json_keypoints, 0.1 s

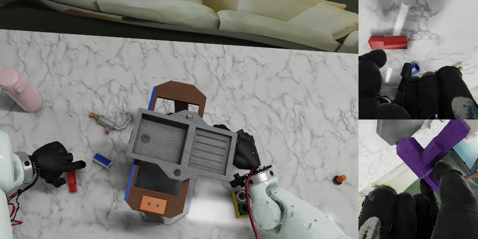R 472 -91 142, 13 99 0, -99 13 0, 21, tips 18 -134 185, 13 -161 183, -10 -138 116, 10 -132 107, 20 -121 92. L 366 304 53, -35 -24 -91, 83 -52 -18, 39, tips -9 130 194, -5 179 199, -10 135 108, 3 134 100, 19 124 93. Camera 168 -31 1122, 34 3 -94, 8 -100 0
{"right": {"points": [456.4, -209.8, 141.7, 492.2, -93.5, 141.8, 451.9, -88.2, 141.8], "thumb": [18.0, -134.0, 185.4], "index": [12.6, -161.3, 183.2], "middle": [-10.3, -138.0, 115.9], "ring": [10.5, -132.5, 107.2], "little": [20.1, -121.2, 92.2]}, "left": {"points": [407.5, 332.5, 162.3, 390.6, 288.2, 48.1, 341.2, 319.3, 58.8], "thumb": [-8.7, 129.9, 193.9], "index": [-4.5, 179.4, 198.5], "middle": [-9.7, 134.7, 108.2], "ring": [3.0, 134.0, 100.4], "little": [19.4, 123.8, 92.5]}}

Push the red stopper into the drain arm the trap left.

{"right": {"points": [456.3, -209.9, 141.5, 481.9, -92.2, 141.6, 462.1, -89.6, 141.7], "thumb": [17.7, -134.2, 185.4], "index": [12.5, -161.5, 183.4], "ring": [10.4, -132.5, 107.1]}, "left": {"points": [410.0, 327.8, 158.9, 387.5, 284.3, 45.1, 342.0, 324.8, 55.4], "thumb": [-8.2, 130.4, 193.8], "index": [-4.0, 178.7, 198.3]}}
